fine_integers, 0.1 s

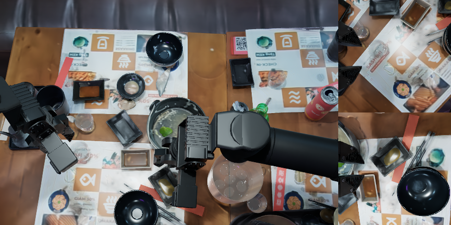R 340 71 129, 3 25 -97, 3 97 25, 21. L 378 330 167, 0 1 -100, -63 78 1, 38. Camera 144 51 1057, 34 1 -94, 2 -100 0
33966,7092,12911,514,30947,3922,2087,37765,32956,16746,-10488,29584,114,3795

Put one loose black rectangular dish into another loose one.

40417,5465,14494,3537,30346,4177,2204,37630,34411,17260,-9965,29820,-20,3827
